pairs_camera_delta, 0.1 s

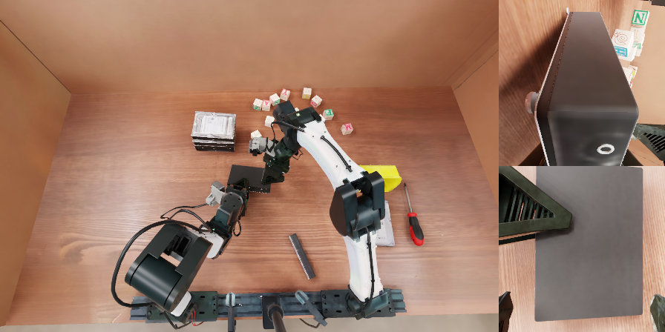R 51 13 844, -47 54 70, 12 -74 66, 91. L -15 61 875, 31 -59 75, 6 -77 -63, 26. Camera 881, 0 -38 -92

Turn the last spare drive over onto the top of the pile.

R: position x=+23 y=-21 z=-19 rotation rx=+6.0 ry=-1.3 rz=-0.4 grip=+1 | L: position x=+8 y=-30 z=-35 rotation rx=+5.8 ry=+3.1 rz=-1.9 grip=-26
